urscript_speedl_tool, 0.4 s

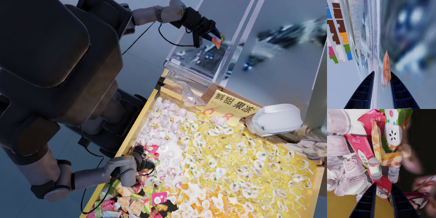R -150 1046 45, 6 94 32, -49 31 -81, 25. L 295 761 628, 85 49 -22, -47 87 13, 29. Camera 1081, 0 96 28, 100 0 0

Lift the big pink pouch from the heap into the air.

speedl(in_tool([0.001, -0.003, -0.001, -0.01, 0.00, 0.01]), a=5) # right
rq_move(255) # right
speedl(in_tool([0.000, 0.000, 0.000, 0.00, 0.00, 0.00]), a=5) # left
rq_move(180) # left
